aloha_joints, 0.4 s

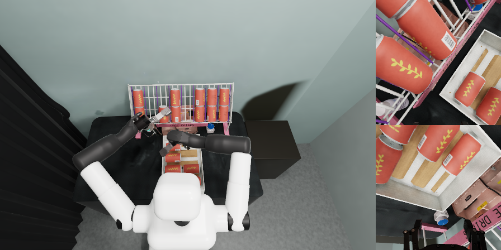R joints 112 11 -113 -89 13 41 68, 467 3 231, 38 -15 -91, 76 62 21, 72. L joints -118 41 122 -88 -83 50 -17, 551 185 244, 38 -16 -91, -76 -61 -21, 72. Camera -101 -23 1324, 54 0 -84, 1 -100 0
[-2.051, 0.713, 2.133, -1.529, -1.441, 0.876, -0.301, 0.99, 1.951, 0.187, -1.974, -1.561, 0.227, 0.724, 1.195, 0.99]

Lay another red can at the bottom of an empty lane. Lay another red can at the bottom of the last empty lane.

[-2.048, 0.621, 2.213, -1.540, -1.379, 0.831, -0.404, 1.00, 1.925, 0.238, -1.991, -1.689, 0.399, 0.894, 1.075, 1.00]
